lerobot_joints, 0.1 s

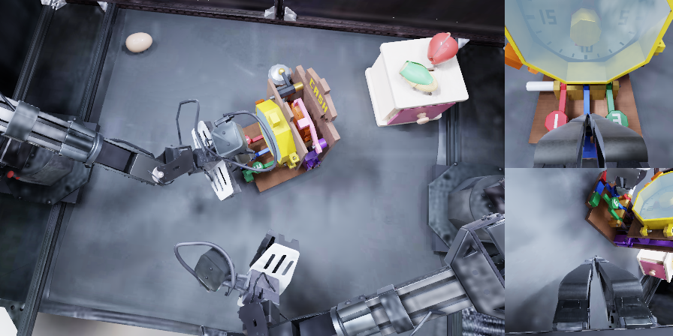R joints 32 31 -12 -38 93 56, -110 -41 111, 69 5 -72, 70 -32 64, 0. L joints -7 10 39 -84 -31 56, 51 20 71, 40 -67 -62, -86 -52 1, 0. Camera -128 -18 718, 23 4 -97, 13 -99 -1
{"right_j1.pos": 31.7, "right_j2.pos": 31.5, "right_j3.pos": -12.2, "right_j4.pos": -37.9, "right_j5.pos": 92.7, "right_j6.pos": 55.6, "right_grip.pos": 0, "left_j1.pos": -6.6, "left_j2.pos": 10.0, "left_j3.pos": 39.1, "left_j4.pos": -83.6, "left_j5.pos": -30.7, "left_j6.pos": 56.2, "left_grip.pos": 0}

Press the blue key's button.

{"right_j1.pos": 31.7, "right_j2.pos": 31.5, "right_j3.pos": -12.2, "right_j4.pos": -37.9, "right_j5.pos": 92.7, "right_j6.pos": 55.6, "right_grip.pos": 0, "left_j1.pos": -6.8, "left_j2.pos": 11.3, "left_j3.pos": 40.5, "left_j4.pos": -81.7, "left_j5.pos": -30.9, "left_j6.pos": 53.9, "left_grip.pos": 0}
